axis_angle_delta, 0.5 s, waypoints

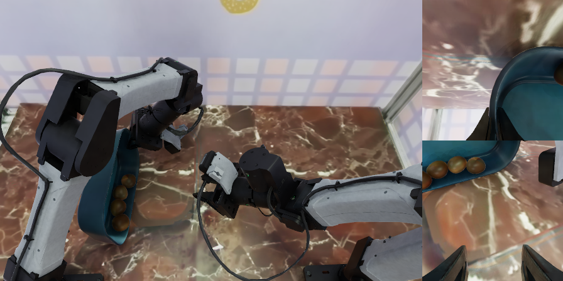R 200 1 77, 35 77 -53, 91 -41 0, 46. L 327 177 63, -6 63 -77, -100 -9 0, 5. Camera -81 11 697, 55 -5 -84, -4 -100 3

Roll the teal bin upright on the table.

right position: -0.8 0.4 0.4; rotation: 0.30 -0.04 0.95 2.7; gripper: 4.6
left position: 0.0 -0.8 2.7; rotation: -0.98 -0.10 0.18 12.5; gripper: 0.0
